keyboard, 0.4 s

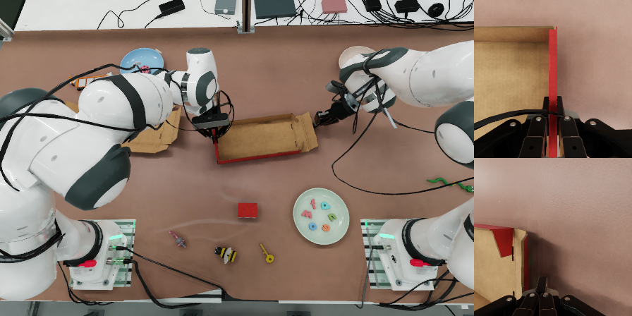R 293 913 452, -56 82 -10, 81 57 14, 0. L -105 890 384, 5 91 -42, -99 -1 -14, 10. Camera 938, -2 94 33, 100 2 0

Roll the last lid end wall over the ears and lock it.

R> a24 r15 s4 j2 L> x10
